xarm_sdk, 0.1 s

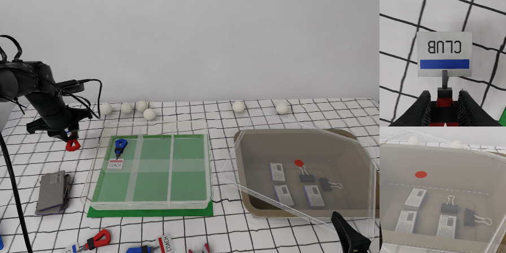R 177 -274 145, 94 10 -33, 12 -99 3, 100. L 435 353 75, 19 9 -98, 38 -93 -2, 20. Camera 13 18 546, 69 2 -73, 0 -100 -3
right.set_servo_cartesian([177.1, -274.0, 145.2, 174.3, -70.6, 12.3])
right.set_gripper_position(850)
left.set_servo_cartesian([435.2, 352.8, 74.9, -179.0, -11.9, 21.9])
left.set_gripper_position(167)

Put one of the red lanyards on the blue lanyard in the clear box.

left.set_servo_cartesian([435.9, 346.0, 85.7, -179.7, -12.1, 21.4])
left.set_gripper_position(109)
